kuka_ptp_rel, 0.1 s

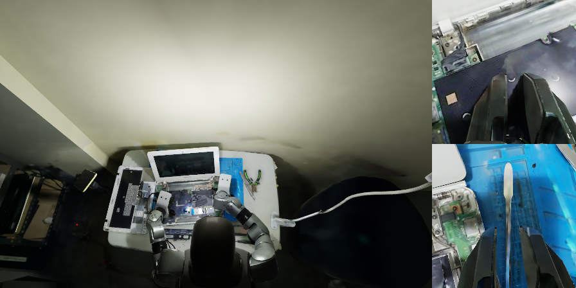R joints -50 -6 38 13 79 31 -73, 320 -22 38, 57 -11 -81, -17 -99 1, 16. L joints -3 16 21 -15 8 39 -43, 268 224 24, 74 -25 -63, -32 -95 -1, 12. Camera 13 -5 1187, 42 3 -91, 4 -100 -1

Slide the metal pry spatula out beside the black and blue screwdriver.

R: PTP_REL {A1 -0.18, A2 0.12, A3 -0.06, A4 0.25, A5 0.15, A6 0.08, A7 -0.21}
R: GRIP(14.9)
L: GRIP(11.6)
